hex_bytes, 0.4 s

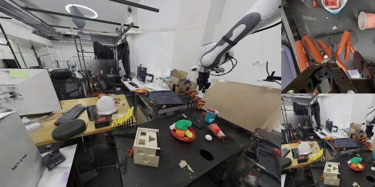R 510 228 695, 22 97 13, 3 12 -99, 34. Camera 564, 0 35 94, 100 -1 0

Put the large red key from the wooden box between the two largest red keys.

94F87F85F85B696B119D9
